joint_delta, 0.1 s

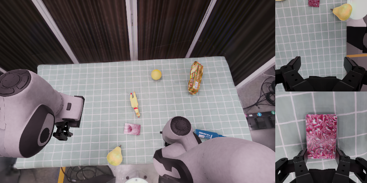R joints 2 5 15 -167 -10 171 73, 312 -146 17, -1 -1 -100, -100 4 1, 53. L joints 0 -41 0 -154 0 111 44, 320 247 295, -3 1 -100, -100 0 3, 85. Camera 198 -12 915, 38 3 -92, 5 -100 -1

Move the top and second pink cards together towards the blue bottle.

R508507488496481519515499
